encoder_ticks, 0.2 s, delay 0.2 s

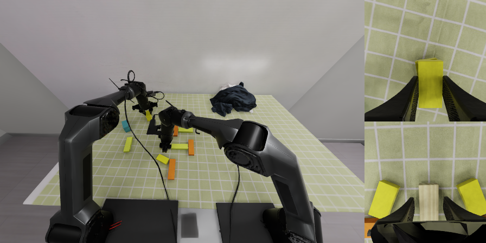R joints 52 133 -110 7 61 -39, 298 111 20, 1 18 -98, 100 -4 0, 45. L joints -5 133 -113 3 60 -21, 524 246 48, 25 5 -97, 21 -98 0, 28. Camera 16 28 504, 68 -1 -73, -1 -100 1
2637,3563,793,2123,2744,1603,45,1989,3558,760,2082,2726,1804,28

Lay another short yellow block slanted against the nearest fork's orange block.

2629,3542,765,2122,2793,1604,46,1984,3511,804,2072,2732,1838,0
